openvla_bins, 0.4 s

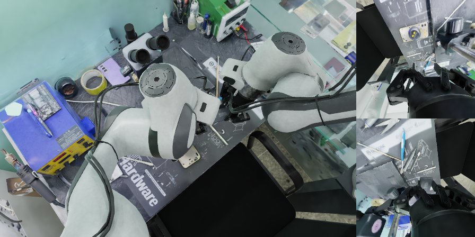R 154 -20 840, -23 41 88, 33 89 -32, 42. L 59 -9 777, 28 17 94, -37 -89 27, 66. Camera 937, 0 -32 -95

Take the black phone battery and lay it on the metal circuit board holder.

128 128 128 128 128 128 6 128 128 128 127 129 128 193
